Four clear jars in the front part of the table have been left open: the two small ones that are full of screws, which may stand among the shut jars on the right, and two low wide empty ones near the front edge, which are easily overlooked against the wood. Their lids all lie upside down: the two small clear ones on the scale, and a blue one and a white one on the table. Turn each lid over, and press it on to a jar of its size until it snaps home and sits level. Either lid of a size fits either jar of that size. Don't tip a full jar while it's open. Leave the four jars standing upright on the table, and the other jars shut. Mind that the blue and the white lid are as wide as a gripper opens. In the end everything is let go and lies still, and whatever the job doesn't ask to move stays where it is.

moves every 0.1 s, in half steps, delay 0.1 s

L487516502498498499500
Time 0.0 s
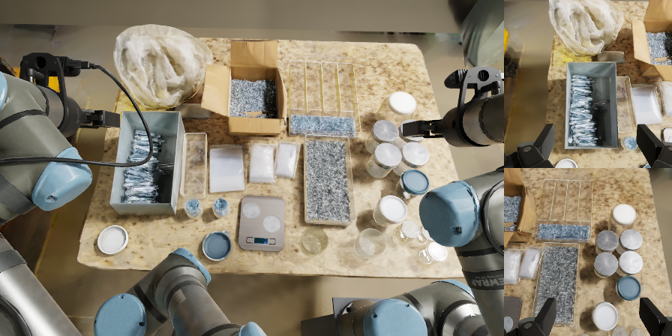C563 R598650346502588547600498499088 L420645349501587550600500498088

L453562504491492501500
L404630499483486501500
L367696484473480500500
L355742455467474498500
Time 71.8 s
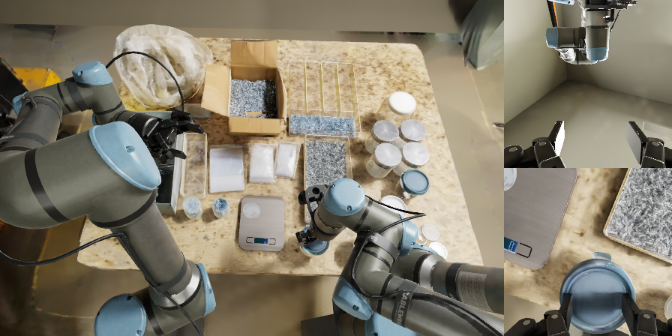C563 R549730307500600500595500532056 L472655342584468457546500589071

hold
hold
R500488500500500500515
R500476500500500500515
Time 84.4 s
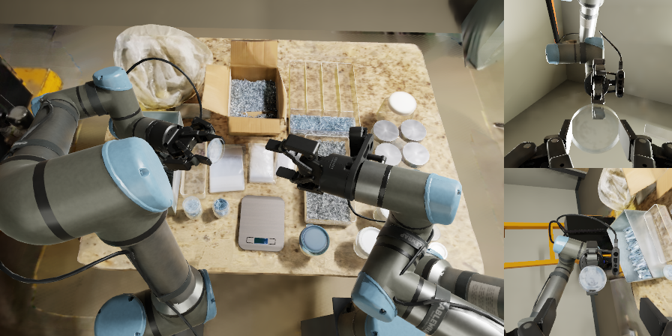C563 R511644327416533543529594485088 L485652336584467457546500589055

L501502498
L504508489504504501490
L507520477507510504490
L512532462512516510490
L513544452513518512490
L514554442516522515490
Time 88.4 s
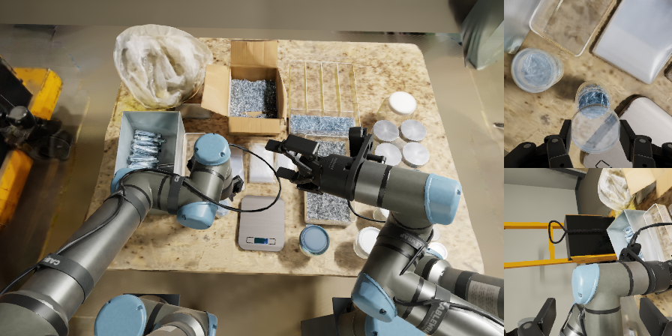C563 R511644327416533543529594485088 L481729334500600500583500556055

L496510507
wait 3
L500504500
L500508500
L500510500
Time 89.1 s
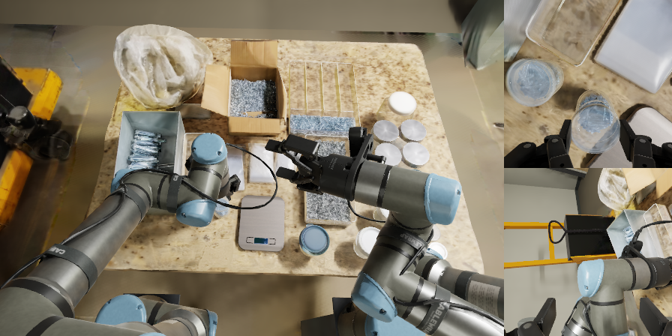C563 R511644327416533543529594485088 L480732336500600500583500556055

L500510500
L500508500
L500508500
L499508497
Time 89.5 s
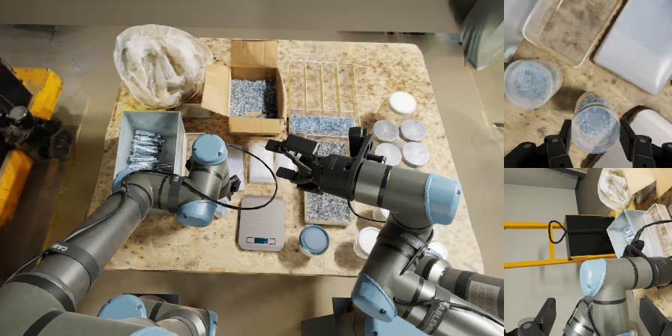C563 R511644327416533543529594485088 L480733336500600500583500556055

L499508497
L498506499
L500506500
L500506500
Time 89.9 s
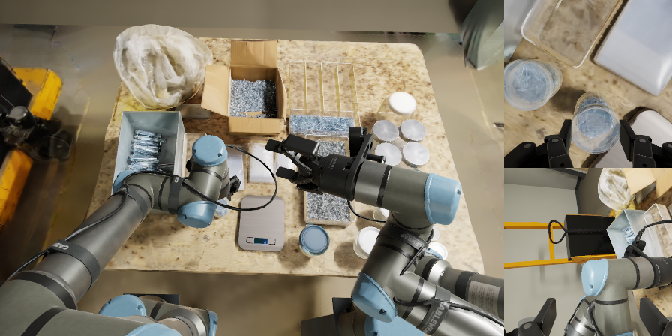C563 R511644327416533543529594485088 L480734336500600500583500556055

L500508500
L500508500
L501508498
L501506498
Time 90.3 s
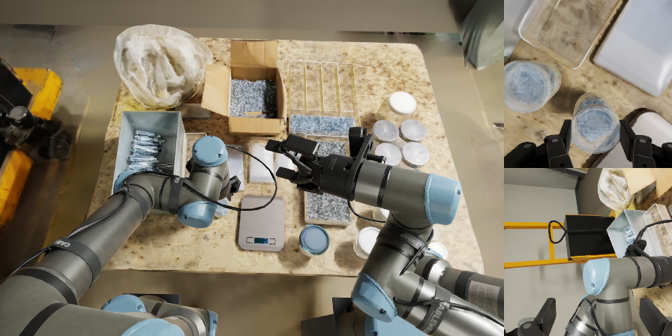C563 R511644327416533543529594485088 L480735336500600500583500556055

L499506497
hold
hold
L499504497
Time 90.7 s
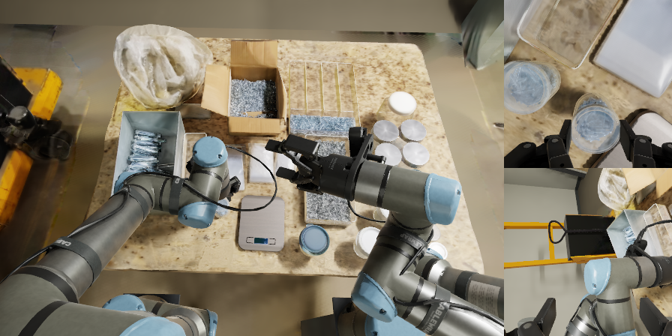C563 R511644327416533543529594485088 L480736336500600501583500555055

L499504497
L499504497
L499504497
L499504497
L499504497
L499504497
L499504497
L499504496
L499504496
L499502496
L499496496
L499488496
L501486498
L501488503
L501494503
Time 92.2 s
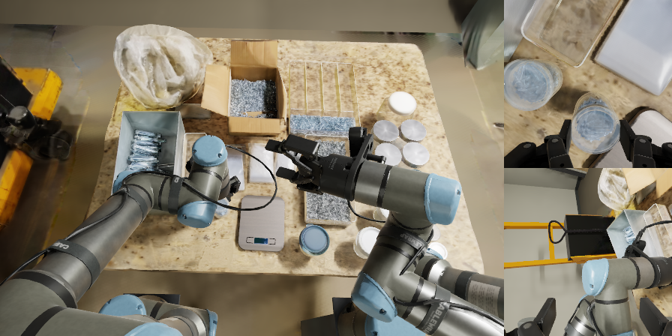C563 R511644327416533543529594485088 L480734336500600500583500556055

hold
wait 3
L500504500
L500512500
L500516500
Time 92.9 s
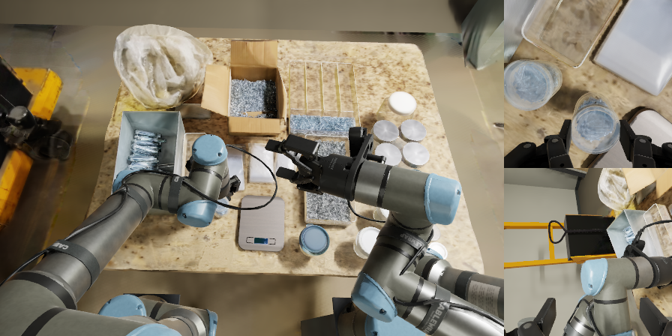C563 R511644327416533543529594485088 L480734336500600500583500556055

L501512498
L499506497
L499504497
L499504497
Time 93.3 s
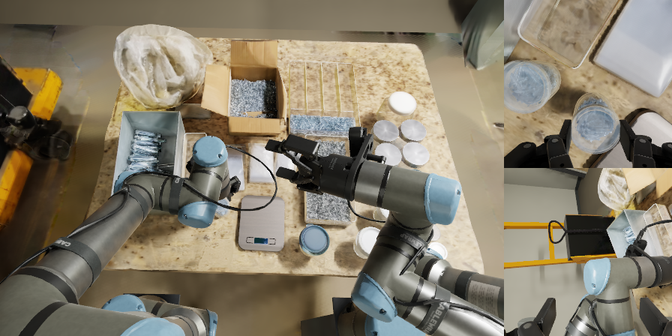C563 R511644327416533543529594485088 L480735336500600500583500556055

hold
L501490498498500499514
L500478500498500499514
L500466500500500500514
L499466502502500501510
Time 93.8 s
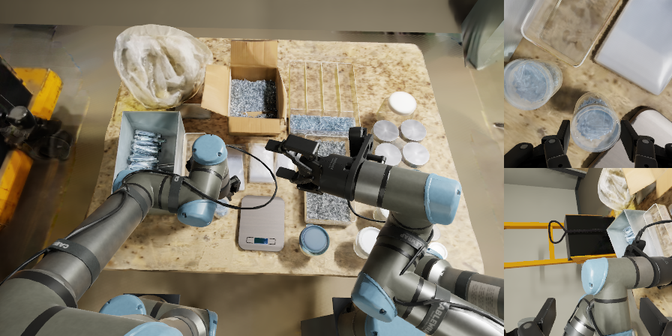C563 R511644327416533543529594485088 L480733336500600499583500556069

L500466500
L501466503
L502464501
L499470502
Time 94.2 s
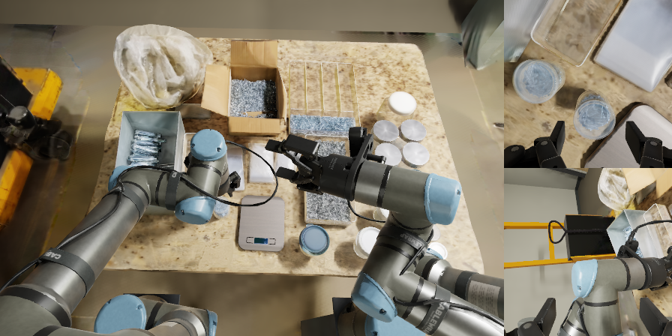C563 R511644327416533543529594485088 L480727336500600500583500556069

L500484500
L499494502
hold
hold
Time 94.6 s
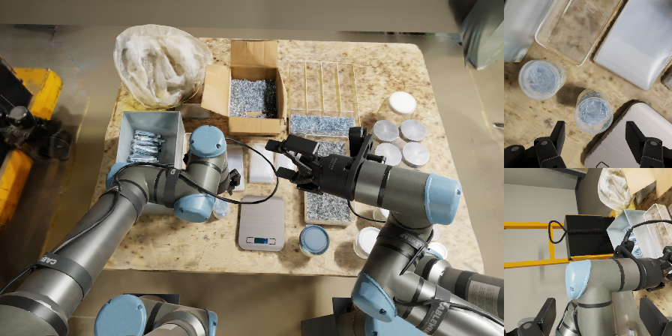C563 R511644327416533543529594485088 L480725336500600500583500556069

hold
hold
hold
hold
